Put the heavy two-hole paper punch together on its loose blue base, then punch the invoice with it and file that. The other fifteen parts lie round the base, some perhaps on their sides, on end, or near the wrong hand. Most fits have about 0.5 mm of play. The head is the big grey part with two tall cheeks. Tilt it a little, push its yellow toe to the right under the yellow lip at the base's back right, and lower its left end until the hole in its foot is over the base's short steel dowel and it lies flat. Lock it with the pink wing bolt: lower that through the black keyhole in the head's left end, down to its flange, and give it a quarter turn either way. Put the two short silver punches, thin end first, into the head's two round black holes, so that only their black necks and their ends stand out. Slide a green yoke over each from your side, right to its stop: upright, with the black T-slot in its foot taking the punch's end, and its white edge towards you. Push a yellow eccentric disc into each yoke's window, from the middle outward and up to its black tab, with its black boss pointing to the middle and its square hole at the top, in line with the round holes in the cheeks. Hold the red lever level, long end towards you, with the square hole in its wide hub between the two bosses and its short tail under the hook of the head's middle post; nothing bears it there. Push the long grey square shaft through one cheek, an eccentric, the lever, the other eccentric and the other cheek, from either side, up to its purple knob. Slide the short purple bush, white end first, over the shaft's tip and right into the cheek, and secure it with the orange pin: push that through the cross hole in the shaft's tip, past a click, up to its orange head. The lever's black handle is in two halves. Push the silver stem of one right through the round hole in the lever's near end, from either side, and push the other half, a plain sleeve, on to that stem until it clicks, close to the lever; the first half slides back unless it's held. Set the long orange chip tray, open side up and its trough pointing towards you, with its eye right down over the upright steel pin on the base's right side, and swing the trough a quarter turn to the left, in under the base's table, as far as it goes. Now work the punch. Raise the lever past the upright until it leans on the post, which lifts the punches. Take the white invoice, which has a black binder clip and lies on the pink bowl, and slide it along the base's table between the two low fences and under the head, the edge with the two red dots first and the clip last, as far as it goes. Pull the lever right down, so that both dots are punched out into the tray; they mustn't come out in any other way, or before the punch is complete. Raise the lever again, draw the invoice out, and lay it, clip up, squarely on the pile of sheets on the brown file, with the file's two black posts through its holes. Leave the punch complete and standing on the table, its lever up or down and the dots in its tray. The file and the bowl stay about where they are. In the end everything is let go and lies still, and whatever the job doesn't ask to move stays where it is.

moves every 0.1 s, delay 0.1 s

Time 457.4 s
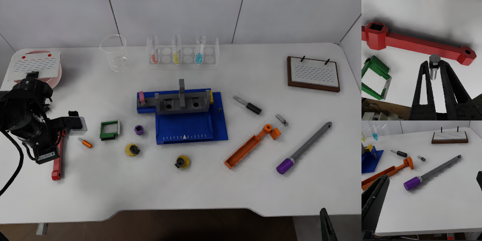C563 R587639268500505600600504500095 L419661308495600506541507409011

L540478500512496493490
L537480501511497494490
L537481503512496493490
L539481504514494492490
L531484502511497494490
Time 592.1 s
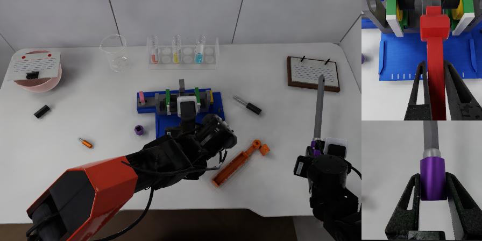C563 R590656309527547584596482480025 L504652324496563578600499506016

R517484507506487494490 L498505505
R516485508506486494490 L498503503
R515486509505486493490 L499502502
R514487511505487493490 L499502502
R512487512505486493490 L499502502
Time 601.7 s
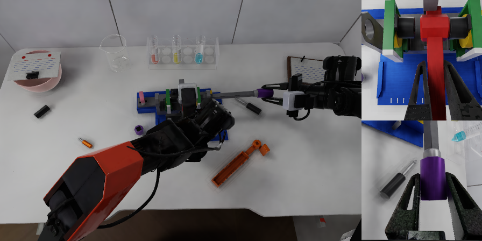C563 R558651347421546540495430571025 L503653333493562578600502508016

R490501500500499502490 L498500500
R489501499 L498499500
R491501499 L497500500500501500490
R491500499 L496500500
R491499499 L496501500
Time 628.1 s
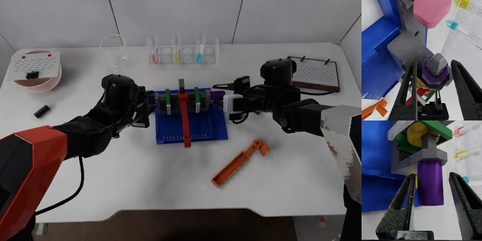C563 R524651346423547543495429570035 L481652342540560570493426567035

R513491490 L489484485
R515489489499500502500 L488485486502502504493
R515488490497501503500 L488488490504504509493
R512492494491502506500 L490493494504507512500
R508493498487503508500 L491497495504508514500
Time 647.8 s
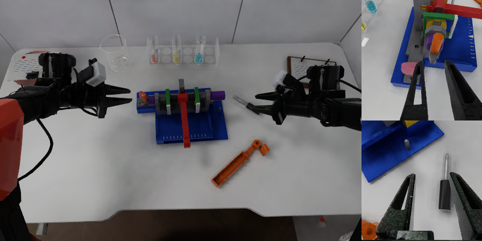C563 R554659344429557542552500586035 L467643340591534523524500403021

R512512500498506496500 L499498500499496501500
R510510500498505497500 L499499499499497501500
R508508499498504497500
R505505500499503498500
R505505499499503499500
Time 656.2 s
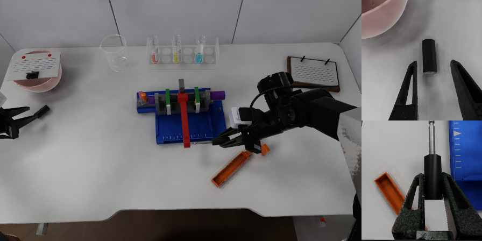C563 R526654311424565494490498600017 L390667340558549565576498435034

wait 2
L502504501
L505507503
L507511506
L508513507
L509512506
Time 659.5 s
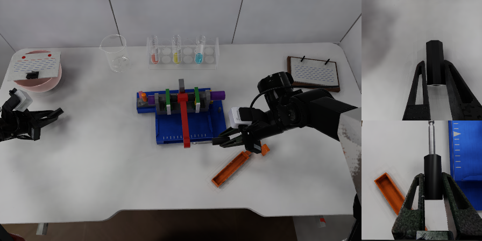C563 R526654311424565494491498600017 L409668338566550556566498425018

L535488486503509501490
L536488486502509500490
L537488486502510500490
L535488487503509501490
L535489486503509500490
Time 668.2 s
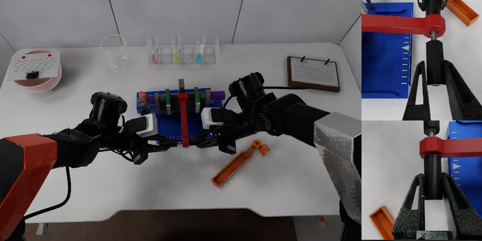C563 R511655311425566495492498600017 L493655310587548508509500400018

R499500500 L509500500
R498500500 L510500500
R497500500 L511500500
R495500500 L511500500
R495500500 L508500500
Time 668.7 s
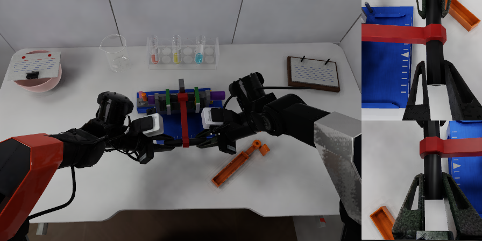C563 R511655311425566495492498600017 L496655310587549508509500400018

R495499500 L508500500
R494499500 L507500500
R494499500 L507500500
R494499500 L506500500
R494499500 L506500500
R494499500 L506499500
R494499500 L506499500
R494499500 L506500500
R494499500 L506500500
R497499500500499501514 L503499500501500500514
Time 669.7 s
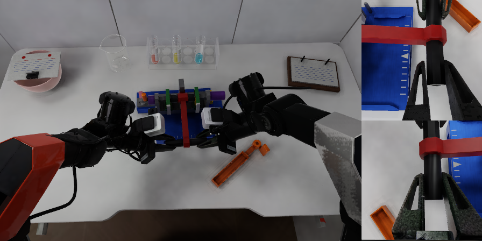C563 R512655311426567496493499600017 L496655310587549508510500400018

R500500500500500500510 L500499500500500500510
R500501500500500500507 L500499500499500500507
hold
hold
hold
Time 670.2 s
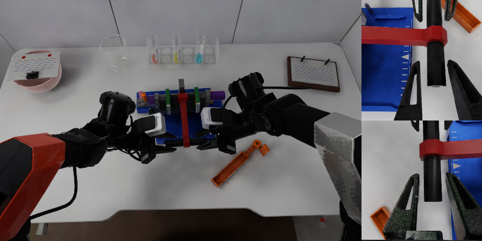C563 R511655311425566495492498600027 L496655311587549508510500400028

hold
R504496501 L495497500
R508491501 L491495499
R514487502 L484491500
R517482503 L480486501
R520485502501506500500 L472482502
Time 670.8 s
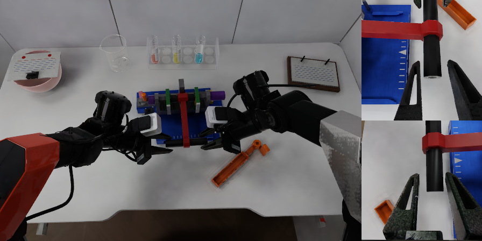C563 R516652311426567494492500600027 L492654309587549506508498400028

R522490502501512499500 L467478502
R524495498500516498500 L469479503502498499500
R525498497499518498500 L473481503503498499500
R525500497499518498500 L484489502
R525500497500518498500 L492494503
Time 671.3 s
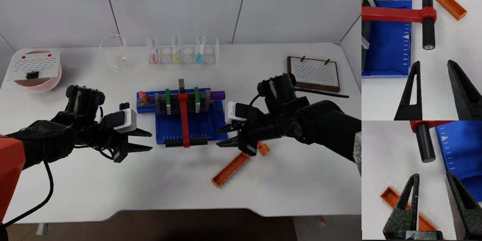C563 R526650311429569513518500598027 L481646309587549507509499400028

R525501497500519499500 L498498502
R524502496499519499500 L499499501
R525504496499519498500
R524505496499519498500
R524505496499518498500
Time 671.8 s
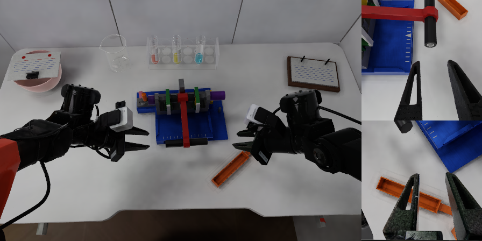C563 R538651311439571535550501586027 L480646309587548508509499400028

R524506496499518498500
R525508497499519498500
R525509497499519498500
R524510496499518498500
R522510496499517498500
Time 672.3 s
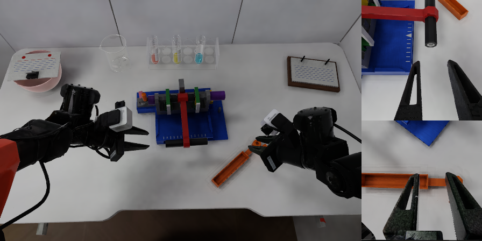C563 R550656310456574551576501565027 L480646309587548508509500400028

R515507497500511499500
R512505498500509499500
R512505499500509499500
R511505498499508500500
R510504498499507500500
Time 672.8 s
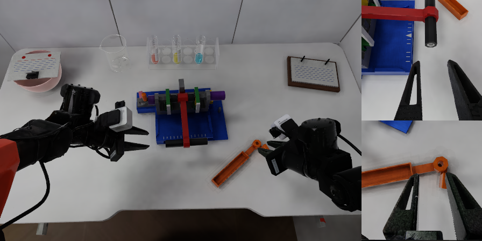C563 R556659309466575556586500551027 L480646309587548508509500400028

R508503499500506499500
R507503500500506499500
R506503499500505500500
R507503499500505500500
R506503499500505500500
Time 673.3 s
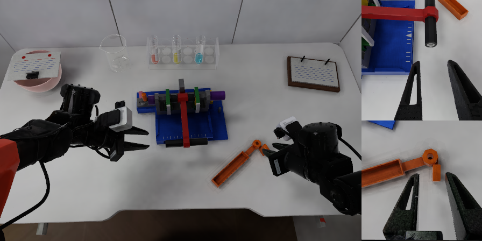C563 R560661309473576559590499543027 L480646309587548508509500400028

R504501500
hold
hold
hold
R500504501
R499508503500500500500
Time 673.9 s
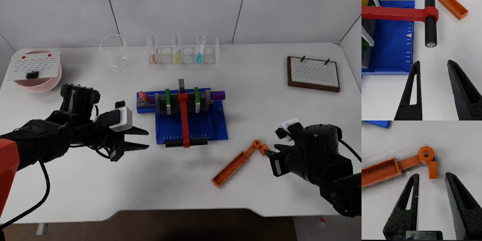C563 R561661310474575561591499540027 L480646309587548508509500400028

R499513504
R499516504
R499516503
R499511502
R499509501
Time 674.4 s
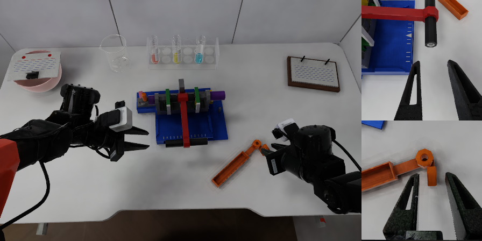C563 R560666312474575560592499540027 L480646309587548508509500400028

R499508502
R499510502
R499510502
R499508501
R498507501
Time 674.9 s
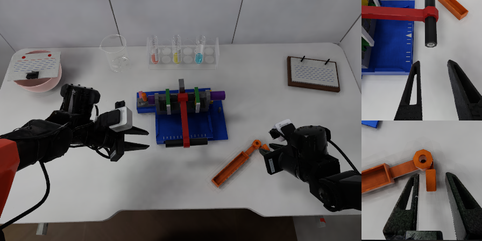C563 R560669313474575561592499540027 L480646309587548508509500400028

R498505500499500499473
R499504499499499499473
R499502499499499500486
R500502500499500500491
R500501500499500500491
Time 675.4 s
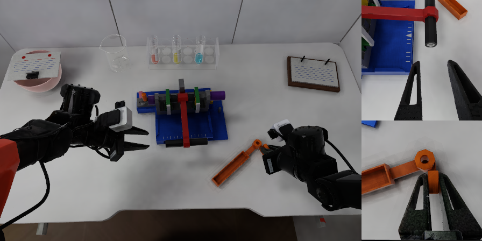C563 R560670313474575561592499540010 L480646309587548508509500400028

R499502499499500500491
R500502499
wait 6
R500493500
R500485501500499500491
R496479501500495499491
R492475504501491498491
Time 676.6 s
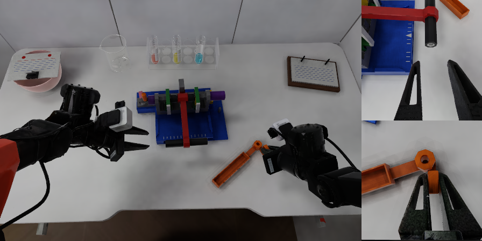C563 R560669311474579555590500543010 L480646309587548508509500400028

R487475509502486498491
R484479510501483498491
R484483512500483498491
R485484514500483499491
R485486518500483499491
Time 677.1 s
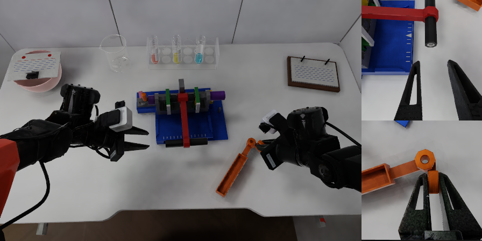C563 R553662313464582543574498567010 L480646309587548508509500400028

R485486522501483500491
R484488528501483501491
R484489531501483501491
R485491536502484501491
R485491539503484502491
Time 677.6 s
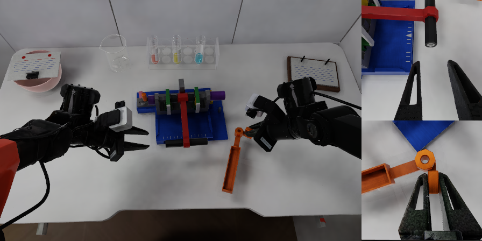C563 R545659324453584528550499587010 L480646309587548508509500400028

R490493529503490502491
R492494529502491503491
R491493528502489503491
R491493534504491503491
R494495522503494502491
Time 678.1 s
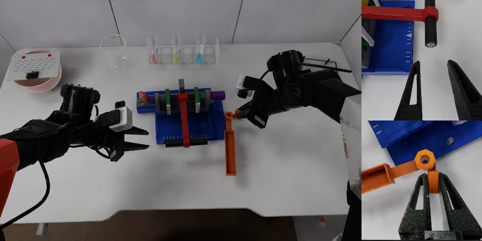C563 R539659336445582518532501595010 L480646309587548508509500400028

R495495518503495502491
R495495517503495502491
R496495518504496502491
R497497514503497501491
R497496512503497501491
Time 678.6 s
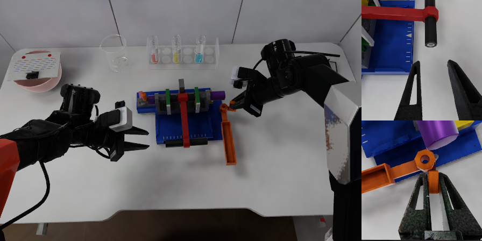C563 R537660342443581514525501597010 L480646309587548508509500400028

R497495511503497502491
R498494508503498502491
R499497506
R499499504
R498499503
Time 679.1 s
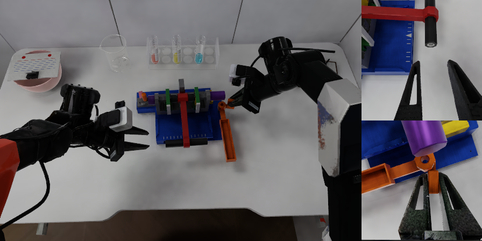C563 R536661345442580513522500598010 L480646309587548508509500400028

R499498502
R499495502
R499494503
R499494503
R499494502
R499495502
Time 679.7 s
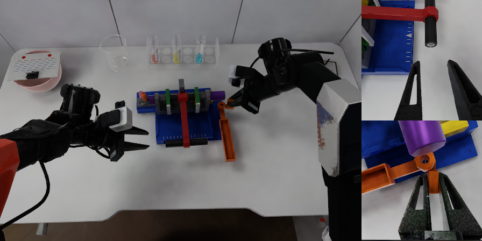C563 R536662345441580513522500598010 L480646309587548508509500400028

R499496501
R499497500
R500497501
hold
hold
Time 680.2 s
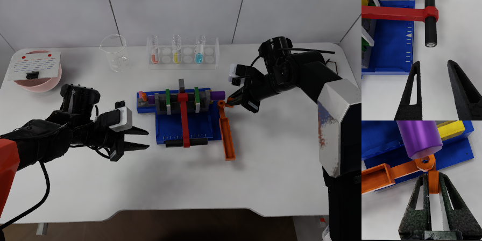C563 R536660345441579514522499598010 L480646309587548508509500400028

hold
R501500500500500501491
R502499501501500503491
R503501501501501505491
R503503500500501505491
R503506499499500503491
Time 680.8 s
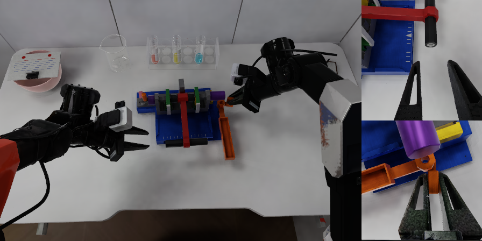C563 R536661346437576515522499598010 L480646309587548508509500400028

R502507500
R501507500
R500508500
R500509499
R500510499
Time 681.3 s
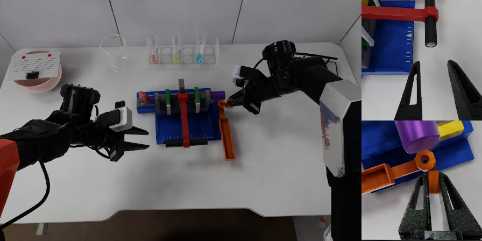C563 R536663346436575515522499598010 L480646309587548508509500400028

R500510499
R500510499
R500511500
R501511500
R501511500
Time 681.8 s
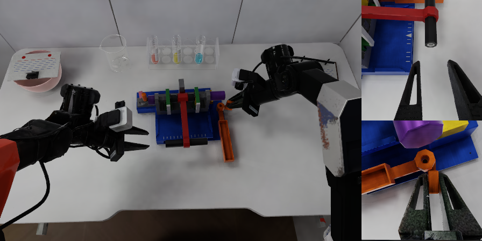C563 R536666346435575515522499598010 L480646309587548508509500400028

R501509500
R501508500
R500505500
R500504499
R501503500
